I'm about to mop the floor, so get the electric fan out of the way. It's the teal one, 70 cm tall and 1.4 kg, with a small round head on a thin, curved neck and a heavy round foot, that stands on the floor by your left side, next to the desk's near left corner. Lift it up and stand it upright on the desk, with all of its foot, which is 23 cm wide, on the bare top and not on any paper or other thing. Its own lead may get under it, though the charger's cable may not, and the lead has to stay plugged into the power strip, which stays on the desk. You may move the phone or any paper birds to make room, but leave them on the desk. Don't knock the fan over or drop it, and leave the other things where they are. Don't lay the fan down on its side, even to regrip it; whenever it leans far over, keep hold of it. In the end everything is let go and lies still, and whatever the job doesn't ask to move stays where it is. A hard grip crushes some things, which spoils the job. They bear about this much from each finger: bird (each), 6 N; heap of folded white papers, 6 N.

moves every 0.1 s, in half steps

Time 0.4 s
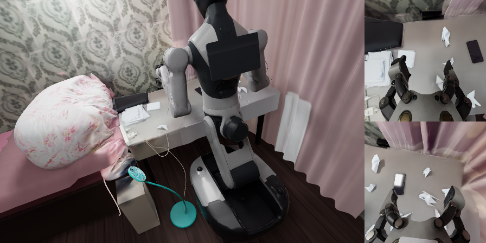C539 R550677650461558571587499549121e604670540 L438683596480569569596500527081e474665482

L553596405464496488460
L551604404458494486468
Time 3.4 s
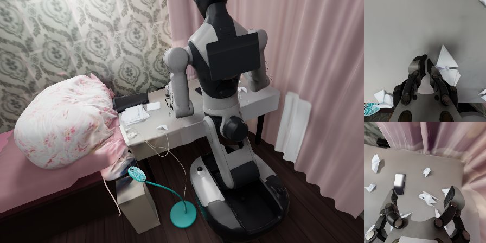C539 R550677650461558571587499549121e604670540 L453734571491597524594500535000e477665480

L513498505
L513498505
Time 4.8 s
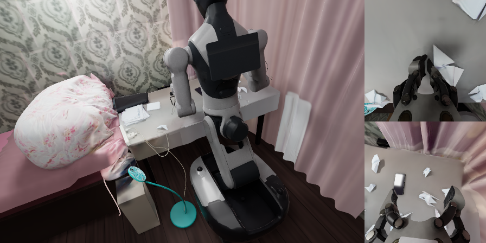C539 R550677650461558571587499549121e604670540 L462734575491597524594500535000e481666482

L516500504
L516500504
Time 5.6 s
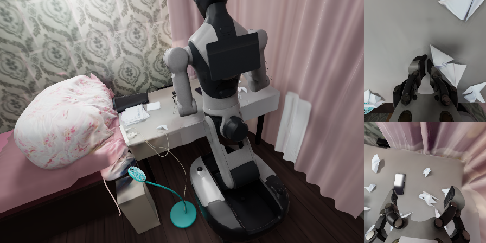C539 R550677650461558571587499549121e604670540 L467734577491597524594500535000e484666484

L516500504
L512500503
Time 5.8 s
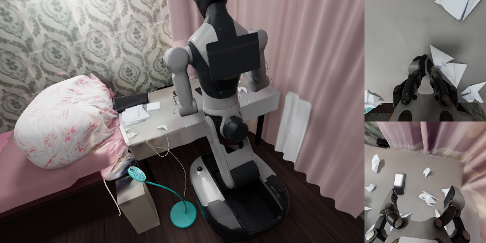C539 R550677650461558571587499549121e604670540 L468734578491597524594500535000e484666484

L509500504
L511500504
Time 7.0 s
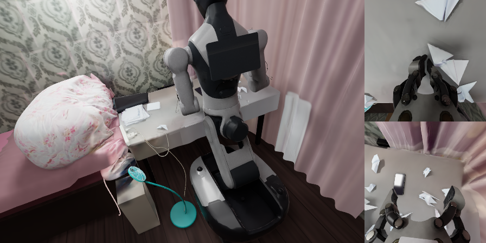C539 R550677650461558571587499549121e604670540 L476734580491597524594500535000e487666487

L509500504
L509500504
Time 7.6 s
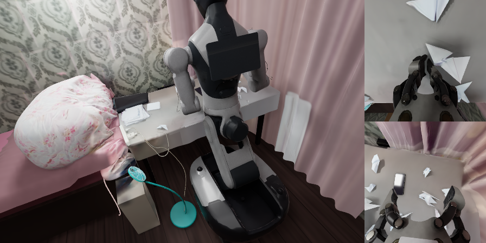C539 R550677650461558571587499549121e604670540 L479734582491597524594500535000e489666488

L513500505
L513500505
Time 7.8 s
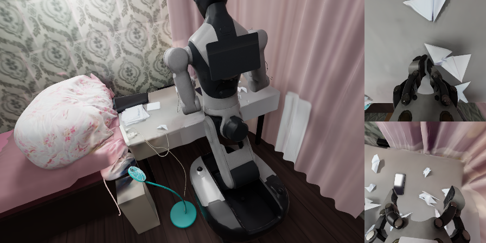C539 R550677650461558571587499549121e604670540 L480734582491597524594500535000e489666488

L511500504
L507500503
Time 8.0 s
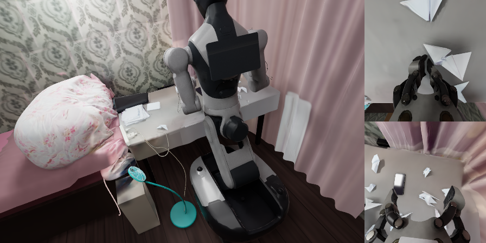C539 R550677650461558571587499549121e604670540 L481734582491597524594500535000e490666489

hold
hold
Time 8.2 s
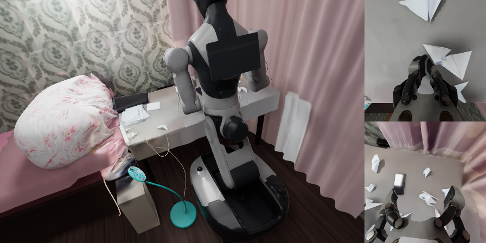C539 R550677650461558571587499549121e604670540 L481734582491597524594500535000e490666489

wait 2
L494492504505510504500
L491484507508520507500
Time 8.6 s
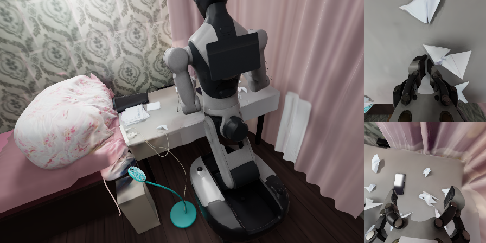C539 R550677650461558571587499549121e604670540 L481733583490596526595501531000e488666488

L478468511513542516500
L470454516516562524500
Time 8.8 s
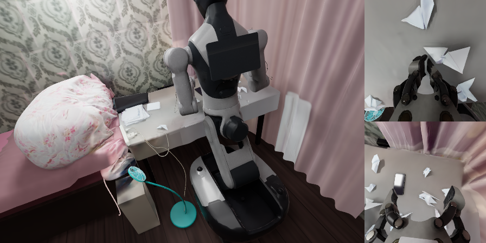C539 R550677650461558571587499549121e604670540 L478730585490594533599506513000e483666485

L460444521521570530500
L456438524524572531500
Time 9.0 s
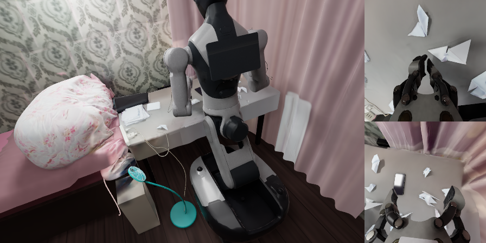C539 R550677650461558571587499549121e604670540 L474724588490590543598517488000e474665482

L452432524525572534514
L449428521525572536507
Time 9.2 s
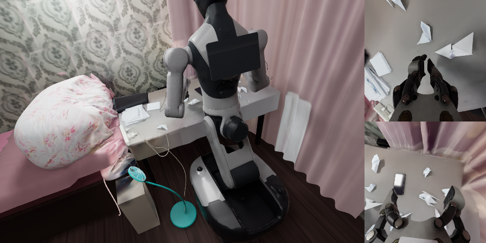C539 R550677650461558571587499549121e604670540 L469717591492584554589530466005e462663478

L446422517525572534507
L442418516525572534500
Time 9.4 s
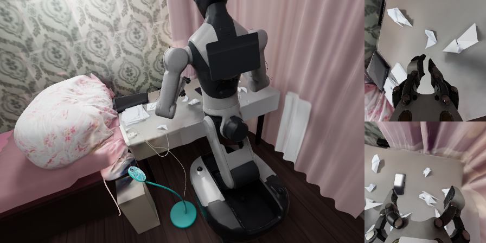C539 R550677650461558571587499549121e604670540 L465709593499578563573543447007e449658476

L431414505523572535505
L428412497520572536500
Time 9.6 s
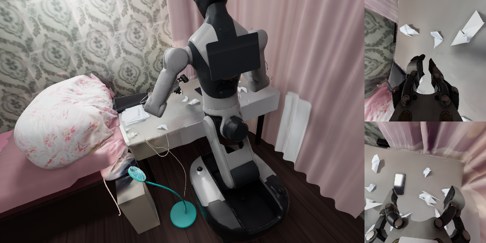C539 R550677650461558571587499549121e604670540 L459701594508573568552555435010e436649473

L421416477512574535507
L416422462505576536505
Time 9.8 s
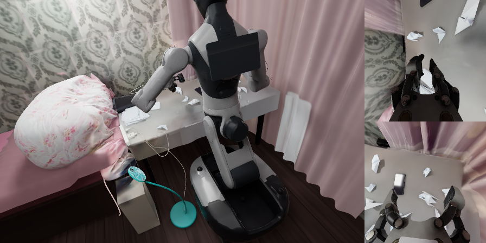C539 R550677650461558571587499549121e604670540 L454694592517571568533561428013e426639472

L412428439492574536507
L413436420480574533500
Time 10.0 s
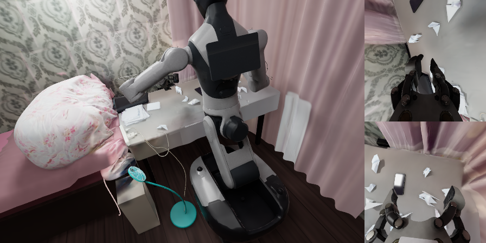C539 R550677650461558571587499549121e604670540 L445685585529576558498561421018e414615472

L417446400469568531507
L418452386458560529505
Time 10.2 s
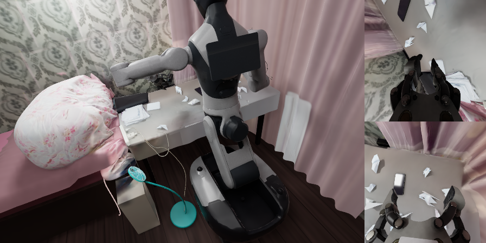C539 R550677650461558571587499549121e604670540 L438679574534585541473551418022e409593476

L431468371452542524507e511314543
L435480366449526521505e529362531
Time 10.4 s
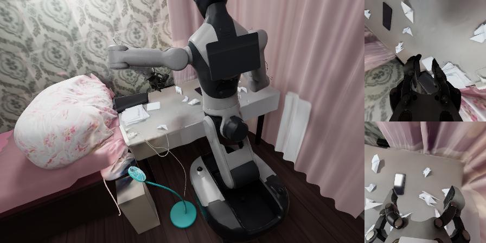C539 R550677650461558571587499549121e604670540 L432677561532592521458534416026e411576480

L443494361453506516507
L447502363458494513500
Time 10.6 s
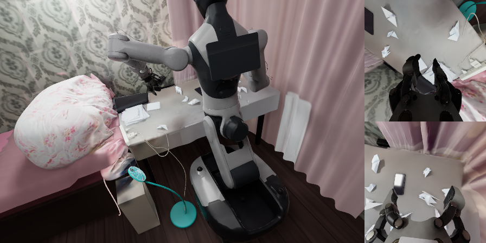C539 R550677650461558571587499549121e604670540 L426676547527596506456518412030e414566481

L459518359467482508506
L465528361474476505500
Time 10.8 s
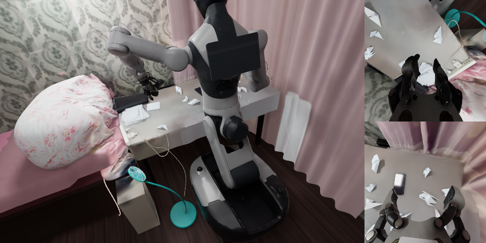C539 R550677650461558571587499549121e604670540 L422679533524597498462507408033e417560480

L475542361482472502507
L480554365488470502505
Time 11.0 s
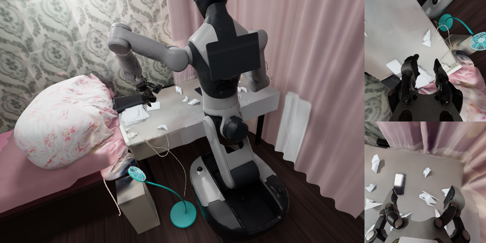C539 R550677650461558571587499549121e604670540 L419683520524597496470503405037e420557479

L490566367497468503507
L496572369501466503505
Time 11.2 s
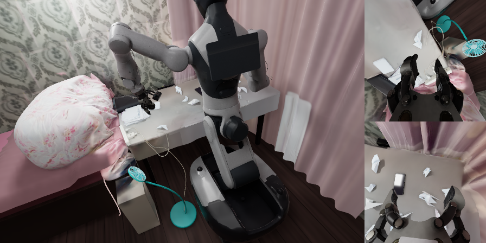C539 R550677650461558571587499549121e604670540 L418690508523597499481504402041e420556477

L501580371503464508507
L500586375506462513505
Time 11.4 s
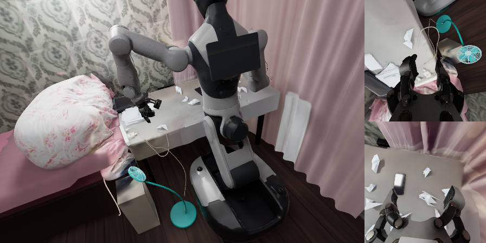C539 R550677650461558571587499549121e604670540 L417698496518598505493506400045e419559476

L507592380505464519507
L505598379501464524505
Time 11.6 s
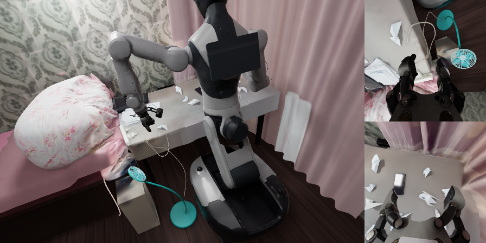C539 R550677650461558571587499549121e604670540 L416708485509599510505509401049e417564474

L515604387496468526507
L515608392491472529505
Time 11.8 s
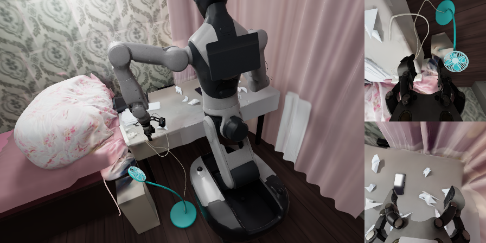C539 R550677650461558571587499549121e604670540 L416715477499600510513510401052e414571473

L523612404486478531507
L524616406480482533505
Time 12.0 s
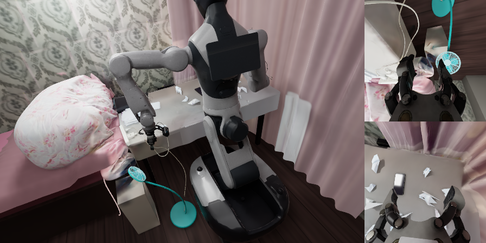C539 R550677650461558571587499549121e604670540 L416729465483599503521506402057e411588471

L531620416477486532507
L531622417472488532505
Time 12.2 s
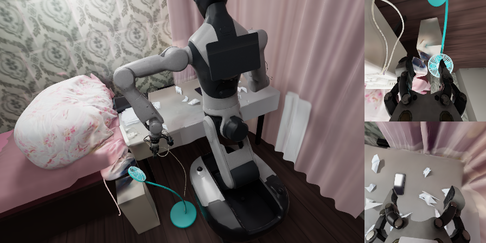C539 R550677650461558571587499549121e604670540 L418741456471595493526501403061e412604470

L530620426467488528507
L528618429466488527500
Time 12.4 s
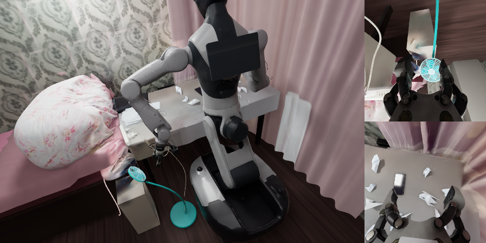C539 R550677650461558571587499549121e604670540 L421752448462590480530492405065e416620470

L516588455475490520506
L514558471482494512500
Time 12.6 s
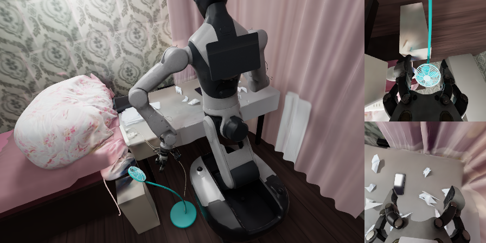C539 R550677650461558571587499549121e604670540 L423760444457586472534486407068e421631470

L500526485491496507500
L501508496
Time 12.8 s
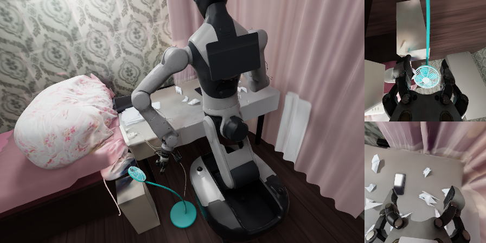C539 R550677650461558571587499549121e604670540 L423762443456584469535484408069e423634470

L499500497
hold
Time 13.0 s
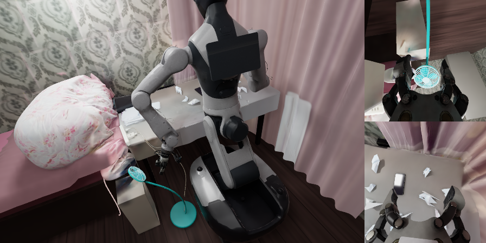C539 R550677650461558571587499549121e604670540 L423762443456584469535484408069e423634470

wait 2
L490506492500500500495
L482514486500500500495
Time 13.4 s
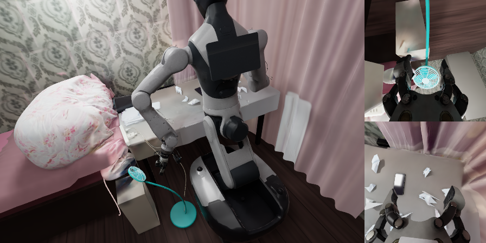C539 R550677650461558571587499549121e604670540 L422763441456584469535484408067e424635470

L457532472497502501491
L444548463498502499493
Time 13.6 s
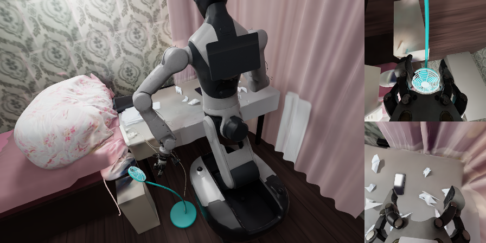C539 R550677650461558571587499549121e604670540 L419766440457585469535484408063e425636470

L433558458497502501490
L435562459499502502493
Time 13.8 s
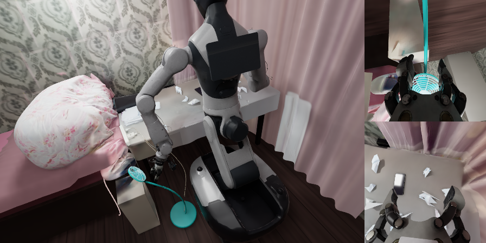C539 R550677650461558571587499549121e604670540 L411773434457585468534483408056e429642470

L448562469499500502490
L455556472499500502493
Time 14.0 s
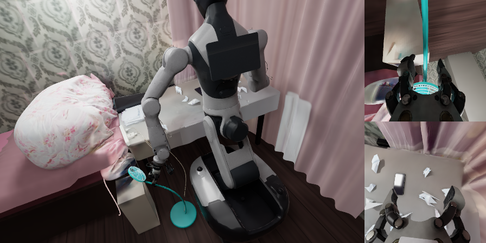C539 R550677650461558571587499549121e604670540 L406780431457585468534483408050e436648471

L472540483499500502490
L482524486499502504493
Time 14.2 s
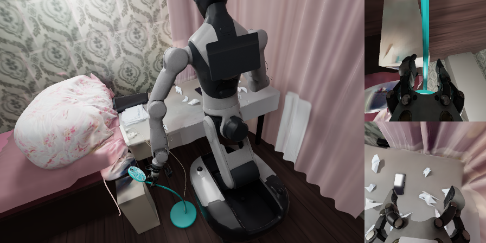C539 R550677650461558571587499549121e604670540 L404783430457584468534483408044e442653472

L491512494499500502460
L497502497500500500460
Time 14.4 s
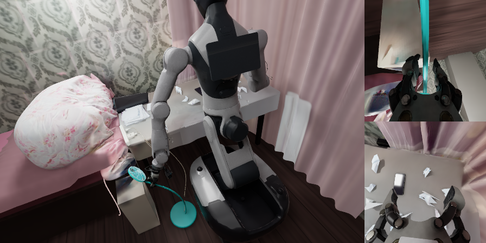C539 R550677650461558571587499549121e604670540 L404785429456584468534483408022e445655473

L496498499500500500470
L496498499500500500488
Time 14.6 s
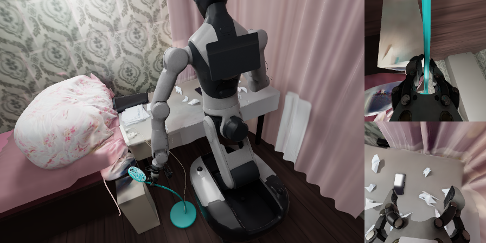C539 R550677650461558571587499549121e604670540 L404784429457584468534483408013e445655473

L496498499500500500488
L496498499500500500488
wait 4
L504496500499500504490
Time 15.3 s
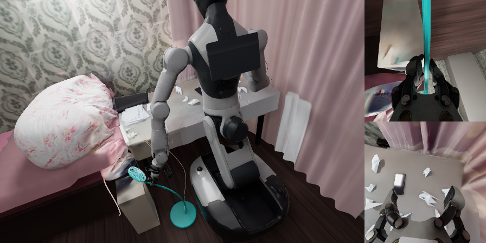C539 R550677650461558571587499549121e604670540 L404784430457584468534483408013e445655473

L513492501
L533482504499500508490
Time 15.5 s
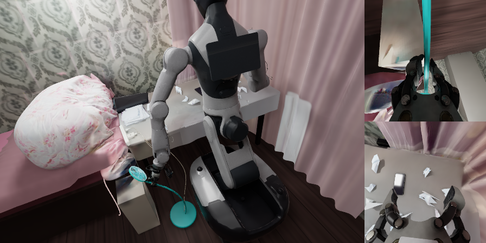C539 R550677650461558571587499549121e604670540 L406783430455583468535483408013e443653472

L551474507498500510490
L572470509497500514490
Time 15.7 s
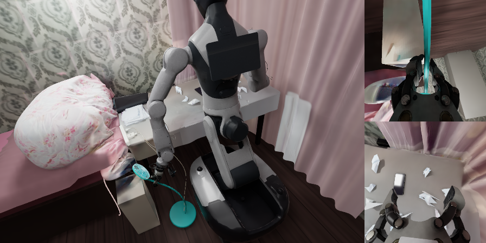C539 R550677650461558571587499549121e604670540 L409781431452582468535484408013e441652471

L582466511496500516490
L593468511498500516490
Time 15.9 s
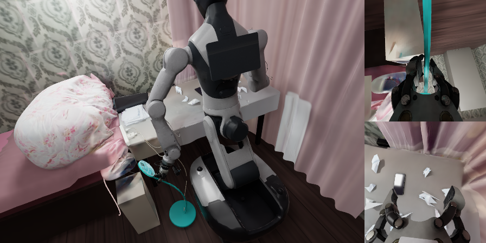C539 R550677650461558571587499549121e604670540 L419777433445577467536486408013e441651470

L595470510498500516490
L595476510496500516490
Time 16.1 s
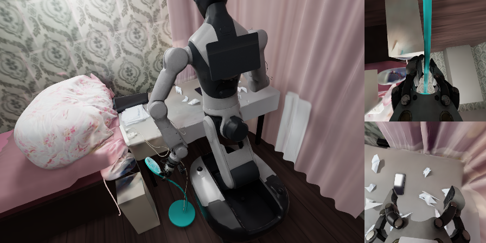C539 R550677650461558571587499549121e604670540 L427773434440573466537488408013e443652469

L591480510497500514490
L576486509497498512490
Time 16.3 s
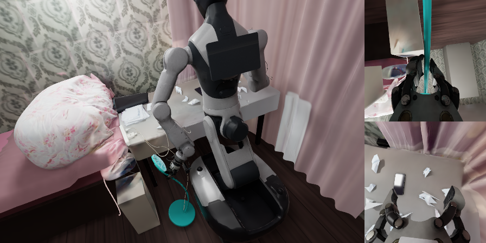C539 R550677650461558571587499549121e604670540 L434772435437570466537488408013e447654469

L564488506498498510490
L542488502498498506490
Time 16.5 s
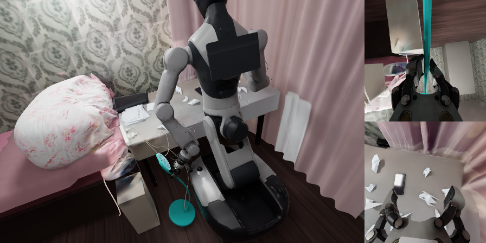C539 R550677650461558571587499549121e604670540 L440770436435567465538489408013e450656469

L527484496
L507472481499496502490
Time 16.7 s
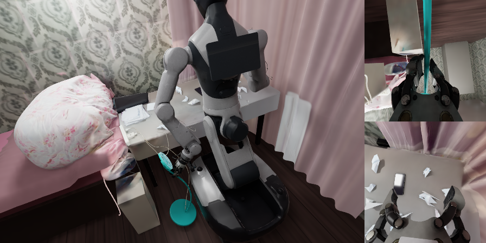C539 R550677650461558571587499549121e604670540 L443769436435567465539489408013e450655468

L495464470499494504490
L485452455497490503490
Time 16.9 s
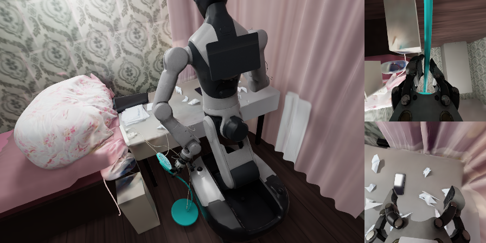C539 R550677650461558571587499549121e604670540 L442766433436567463541490409013e447653466

L483444450497488501490
L476426437497484501490
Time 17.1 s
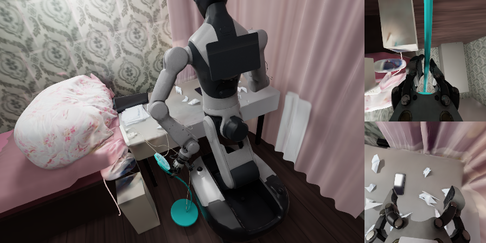C539 R550677650461558571587499549121e604670540 L441760428438568460545490411013e443648464

L472414429497482503490
L472400420497480503490
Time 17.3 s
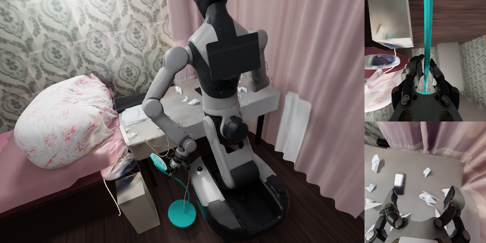C539 R550677650461558571587499549121e604670540 L439754424440567458549490414013e438644461

L472390414497480501490
L471382415496478500490
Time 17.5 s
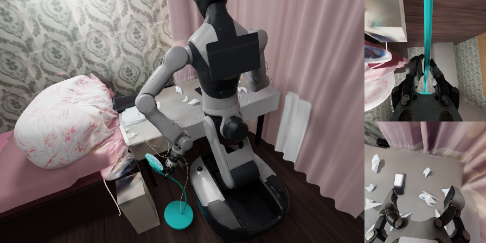C539 R550677650461558571587499549121e604670540 L435744416442567454556491417013e431635459

L474378419496478500490
L476376424496480500490
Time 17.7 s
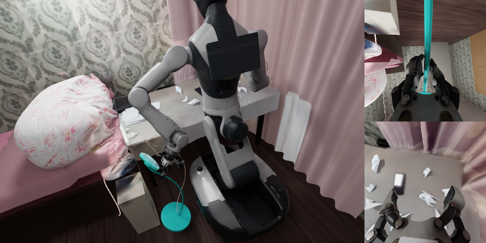C539 R550677650461558571587499549121e604670540 L432730407447567448563491423013e424622458

L476372426496482499490
L476370430496482499490
